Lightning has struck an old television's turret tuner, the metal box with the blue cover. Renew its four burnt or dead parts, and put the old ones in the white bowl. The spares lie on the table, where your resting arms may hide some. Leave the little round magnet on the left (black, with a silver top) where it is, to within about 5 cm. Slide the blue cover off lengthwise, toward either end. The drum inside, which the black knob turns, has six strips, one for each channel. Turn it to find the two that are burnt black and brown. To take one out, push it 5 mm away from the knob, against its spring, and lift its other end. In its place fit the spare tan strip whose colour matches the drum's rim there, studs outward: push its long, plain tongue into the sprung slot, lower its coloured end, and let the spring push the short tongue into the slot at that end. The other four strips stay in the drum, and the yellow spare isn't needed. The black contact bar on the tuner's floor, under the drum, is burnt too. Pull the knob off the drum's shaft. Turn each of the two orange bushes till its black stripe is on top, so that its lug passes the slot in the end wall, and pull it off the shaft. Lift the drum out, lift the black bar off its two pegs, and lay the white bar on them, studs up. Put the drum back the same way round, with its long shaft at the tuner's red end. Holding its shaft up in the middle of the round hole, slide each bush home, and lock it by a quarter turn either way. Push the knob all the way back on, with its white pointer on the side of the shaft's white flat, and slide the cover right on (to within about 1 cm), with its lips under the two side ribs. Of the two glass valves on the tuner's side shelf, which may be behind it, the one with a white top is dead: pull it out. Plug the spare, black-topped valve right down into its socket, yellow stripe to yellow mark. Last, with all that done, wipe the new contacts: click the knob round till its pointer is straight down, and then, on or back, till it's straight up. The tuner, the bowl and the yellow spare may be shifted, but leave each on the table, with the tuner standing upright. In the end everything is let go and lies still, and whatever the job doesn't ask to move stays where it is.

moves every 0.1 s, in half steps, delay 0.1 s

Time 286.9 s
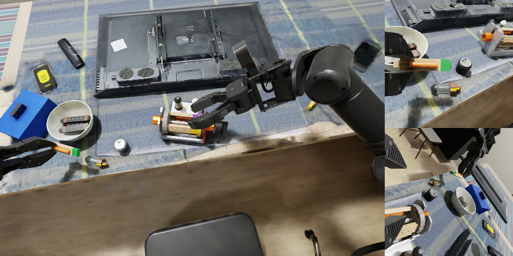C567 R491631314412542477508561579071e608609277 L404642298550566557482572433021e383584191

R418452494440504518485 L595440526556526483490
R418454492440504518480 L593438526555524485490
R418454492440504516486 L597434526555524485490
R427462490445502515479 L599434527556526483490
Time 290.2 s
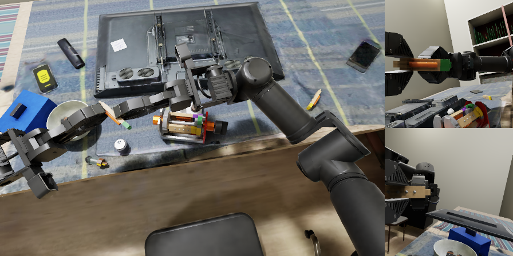C567 R453614307406501466494598521022e576617283 L446614311581492558495598521021e384591202

R500500500500500500478
R502500502500500500478
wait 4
L500498500500500498514
L500500500500500498513
L500500500500500500511
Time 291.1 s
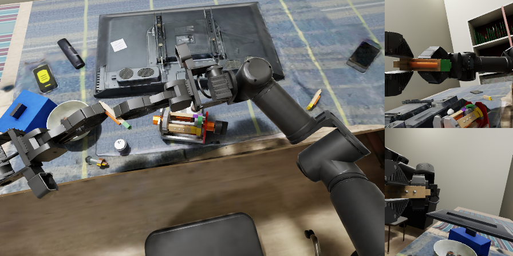C567 R453614307406501466494598521022e576617283 L447613311581492557495598521025e384592202

L498504500500500502505
hold
hold
hold
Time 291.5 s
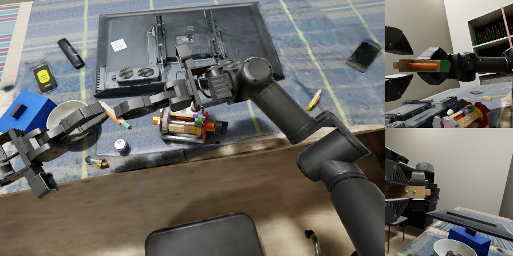C567 R453614308406501466494598521022e576617283 L447613311582492557495598521033e384591202

hold
L480502488
L462504475
L456506474
L462508475
R521518506521492485490 L474506484
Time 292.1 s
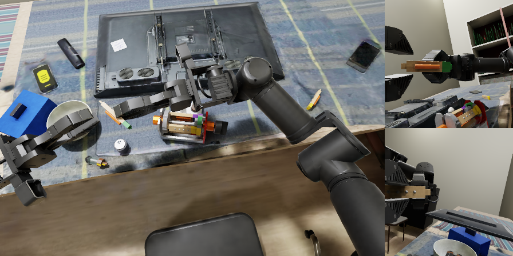C567 R453614308406501466494598521022e576615284 L440613306582491557495598522033e384590199

R545534512541486470490 L485506491
R555530523550484468490 L497506495
R555530521550482468490 L498506498
R553532521550484468490e520422526 L500504498
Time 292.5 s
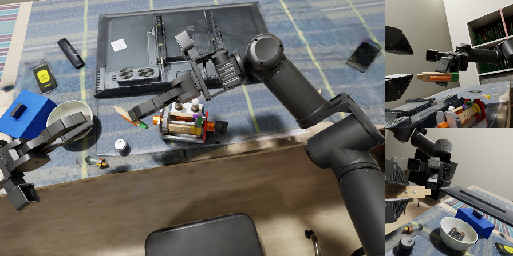C567 R462622310413530461509587548022e578605288 L437614305582492557495598521033e383589198

R554530519550484468490e523428520 L500504498
R556538518552482466490 L500504500
R554536515550482466490 L500504500
R554534515550482466490 L514526513469500501500
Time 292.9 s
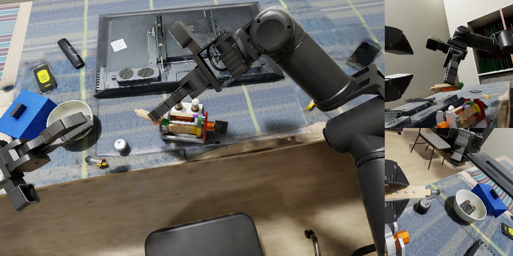C567 R473630314428563469520560577022e581592292 L437614304582492557495598521033e384589199

R556534516550482466490e521444506 L528548525440498504500
R556536516548482468490e522444504 L532546528440498504500
R535524512530490481490 L520530515463500504500
R533522510530488479490 L522534516459500503500
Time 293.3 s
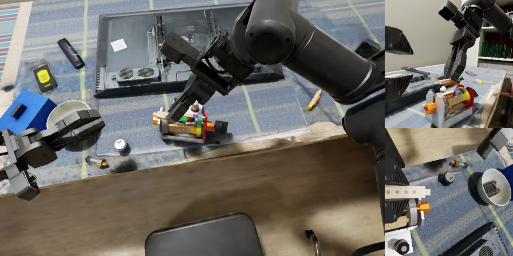C567 R484637317448584487519527594022e585582293 L442622309581515557492599486033e384592204

R542528513537486474490e508464499 L528546525440498504500
R543528509539486474490e510460500 L538554529434498505500
R535522510528490480490 L538552529434498505505
R520514503514492488490 L540550527434498505505e521530558
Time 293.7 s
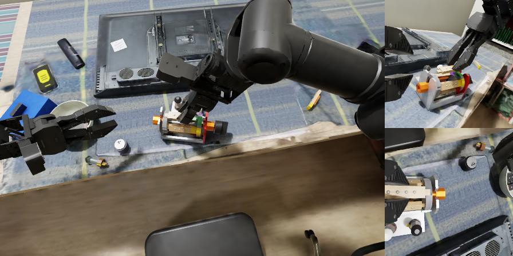C567 R491642320463593505513500599022e586577293 L448631314579540547490583445034e386595213

R510506504507498495490 L538550527434498505505e527534567
R504502499e504470499 L540544527437498504500
Re505464497 L535544530436498505500
R507500507 L535546530434498505500
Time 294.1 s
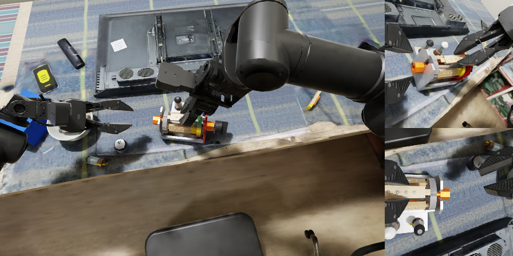C567 R493643320465593508511495599022e587574292 L456642319576561521488546412038e393600227

R504502503 L532542528440496504500
L526538527448496506500
Re500478498 L515526519465498504500e555510560
Re500474498 L510516514477498502500e538508537
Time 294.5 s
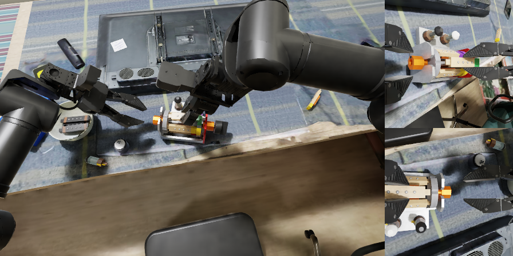C567 R493643320466593509511495599022e587571292 L462650324574568496487507401038e404602245

R504500503 L501508506490498500500
hold
hold
hold
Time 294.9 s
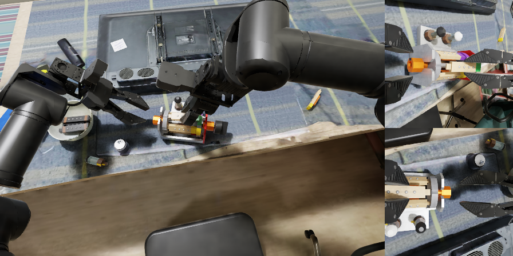C567 R493643321466594509512495599022e587569292 L463652325573567491488500401038e409603249

R500508500 L509512497
R502512500 L519522497
R502516500498498500490 L525528494
R504516503 L528528492
R504516503 L526528492500498500500
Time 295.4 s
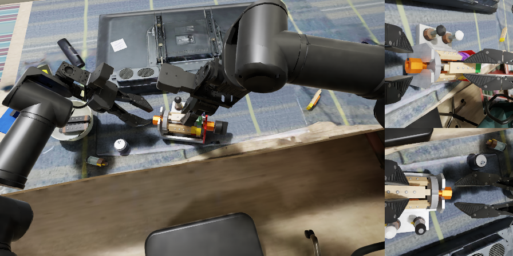C567 R493645321466594508511495599022e588569292 L466655325573568492488501401038e409604249

R504516503498500502490 L526528492
R502512500 L513518492498500500461
R502506500 L507508497498502500461
L502502498500500500471
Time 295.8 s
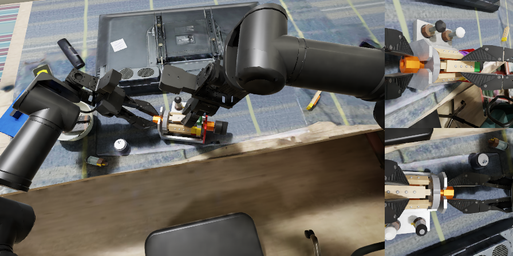C567 R494647321465593507511496599022e588571292 L470659324573567493489501401029e410606248

L502502498500500500471
L502502498498500500471
hold
hold
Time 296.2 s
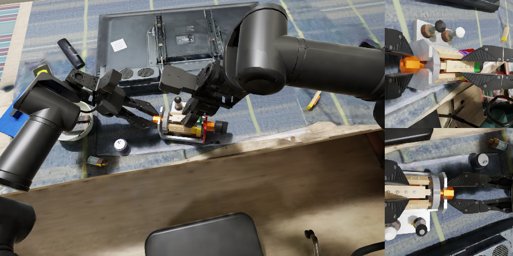C567 R494647321465593507511496599022e588571292 L470659324573567493489501401029e410606248

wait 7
R496500499
R494502501
R492502501
R490502500
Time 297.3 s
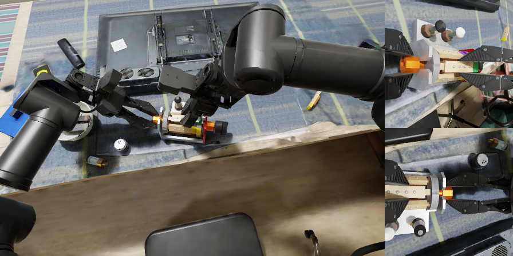C567 R493648321465593507510496599022e587571292 L470659324573567492489500401029e410606248

R489502502
R490502500
R490502500
R494502501
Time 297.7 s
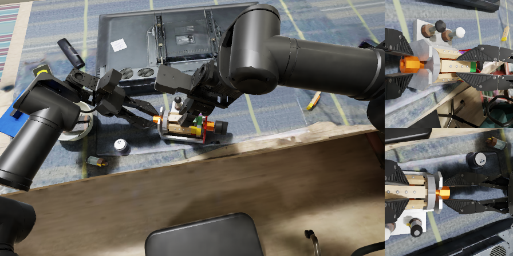C567 R491648321465593507511496599022e586571292 L470659324573567492489500401029e410606248

R496500499
Re498492500
hold
hold
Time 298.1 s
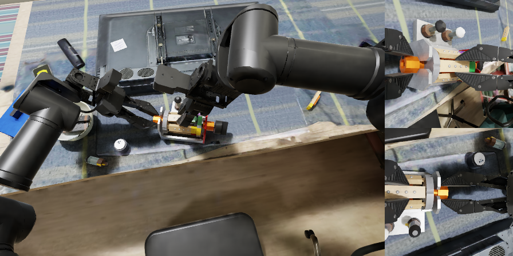C567 R490648322465593507511496599022e585570292 L470659324573567492489500401029e410606248

hold
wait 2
R494502499502500502490
R490504500504500503490
R494506499503498509490
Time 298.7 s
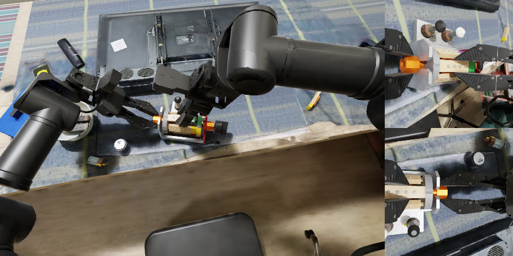C567 R490648322465593508511495599022e586570292 L470659324573567492489500401029e410606248

R496506499502498514490
R496504499501500516490
R496502499501500516490
R496502499501498516490
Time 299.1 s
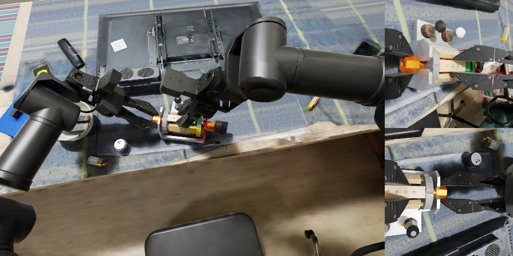C567 R490650322457590509511495599022e591574291 L470659324573567492489500401029e410606248

R496502499501498516490
R498498498500500510490
R503498496
R507498497
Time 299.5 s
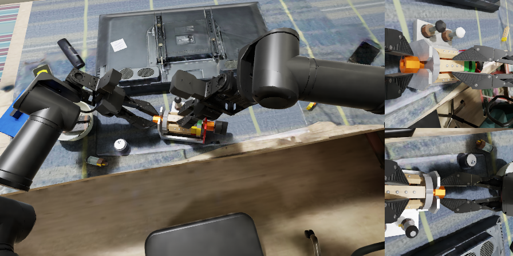C567 R490650322450586510511495599022e598577290 L470659324573567492489500401029e410606248

R511498498
R506500499500500500514
R500500498500500500507
R500498498500498500505
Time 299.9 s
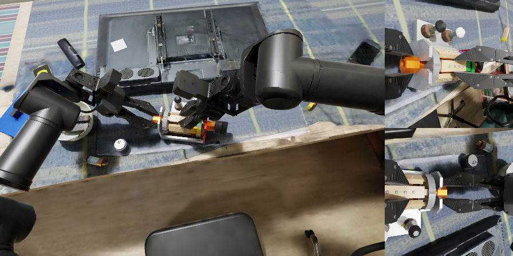C567 R491650322450586510511495599025e599577289 L470659324573567492489500401029e410606248

hold
hold
hold
R502494502
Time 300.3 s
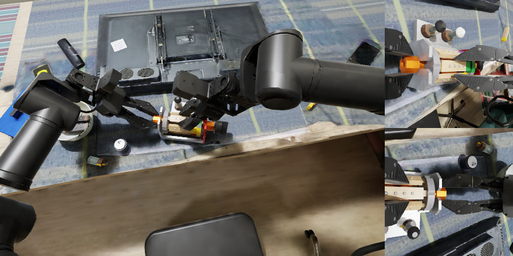C567 R491650321449586509510496599028e599577289 L470659324573567492489500401029e410606248

R502488502
R502482502
R500480502
R500470502
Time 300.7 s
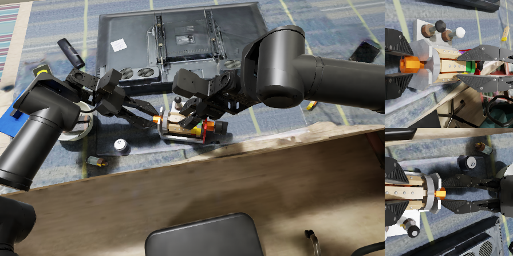C567 R491648321450586509510495599028e599576289 L470659324573567492489500401029e410606248

R500460500e500494500
R500470502e500500500
R496488501
hold
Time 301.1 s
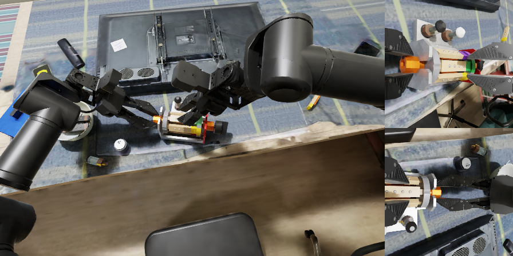C567 R491642321449586509510495599028e599574289 L470659324573567492489500401029e410606248

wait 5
L502502500500500500514
L502502500500500500510
L502502500500500500508
hold
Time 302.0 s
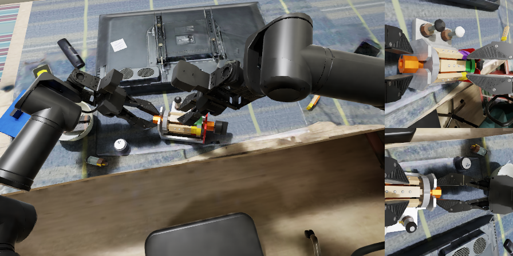C567 R491642321450586509510495599028e599575289 L471659324574567492489500401036e410606248

hold
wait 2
R510498502 L482484501
R518494503500500502500 L465470502
R541482507501498506500 L462456510502496500500
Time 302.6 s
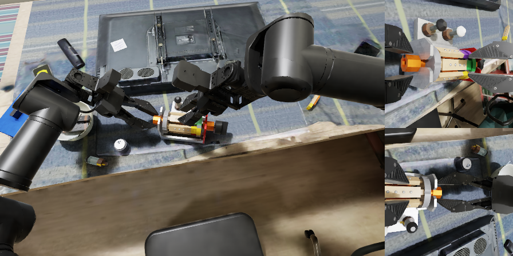C567 R492642321449586509510496599028e601575289 L468658324573568492489500401037e409606248

R557472510501494508500 L468454509502494500500
R578470517498494510500 L492446509497476504500
R588470517498492512500 L514442513493458507500
R604482520498494512500e592520434 L533440508492452511496
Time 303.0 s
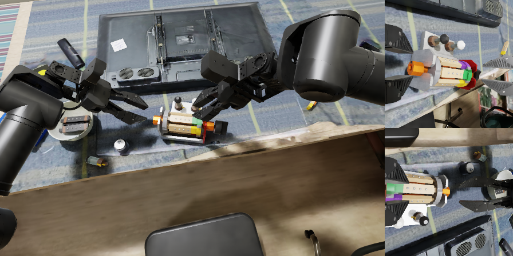C567 R504637323443582505504497600028e613574282 L463650327572569502505497400037e404601244

R608490518498494512500e587528429 L543444507492448511500
R609500516498492514500 L556458507492448511500
R611504517498492514500 L563472513492446511500e521516522
R608516518496494512500 L571482514490446511500e551544547
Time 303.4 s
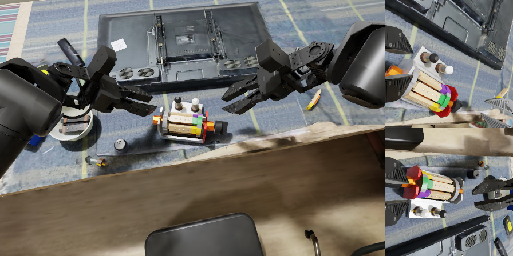C567 R526634326436576499497498600028e630578269 L471642331560576525547493412034e400597241

R601520517496496512500 L579488515490444509500
R585522514496496510500 L576490519490442509500
R575522513497496508500 L578494521488436508500e595528565
R549516508 L575500523486424514500e579506558
